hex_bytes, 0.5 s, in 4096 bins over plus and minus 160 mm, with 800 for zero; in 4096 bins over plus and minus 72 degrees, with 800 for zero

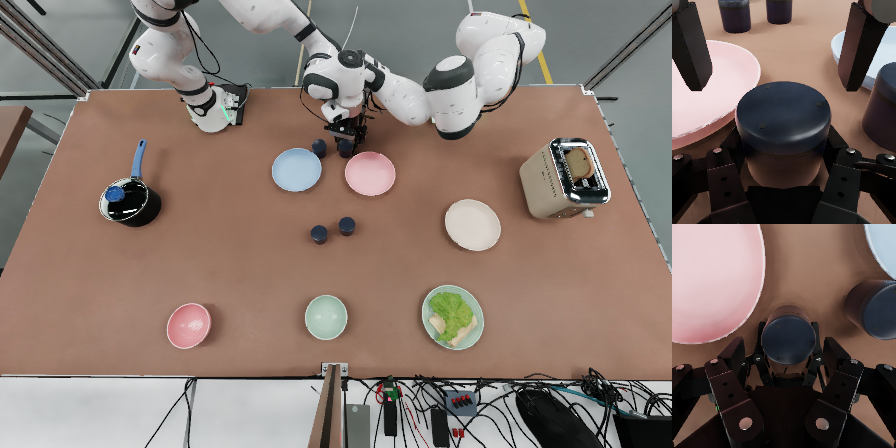R 31 863 648, 0 100 -2, -96 0 28, 78. L 27 918 650, -27 37 -89, -96 0 29, 60. Camera 940, -1 94 33, 100 1 0

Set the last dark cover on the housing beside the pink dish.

7FC8018028058087F7ADA8008008008008008007D6
